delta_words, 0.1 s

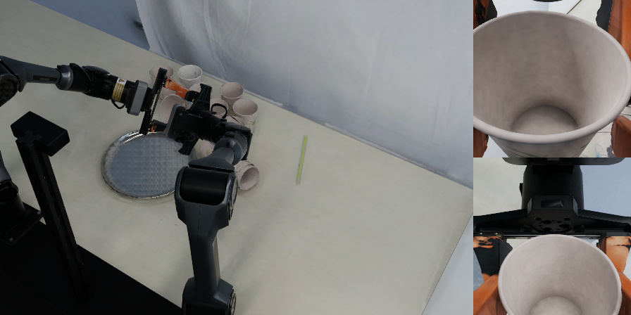R -136 952 1057, -62 27 74, 32 -77 55, 68. L -131 984 1090, 95 29 -15, -32 77 -55, 85. Camera 1215, 0 72 69, 100 0 0

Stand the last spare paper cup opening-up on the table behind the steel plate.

R right 0 tipaway 0 close 11 L right 12 up 1 near 2 tipright 1 close 36
